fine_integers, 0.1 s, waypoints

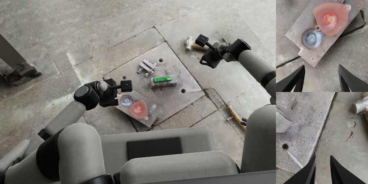R 504 -284 136, 27 28 -92, 73 -68 0, 21. L 352 133 145, 1 -33 -94, -100 -3 0, 51. Camera 28 69 985, 38 -4 -92, -10 -100 0
50410,-28422,13596,-26940,-11701,-5422,2102,35179,13347,14465,20738,-20042,3484,5063

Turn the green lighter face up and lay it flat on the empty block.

done
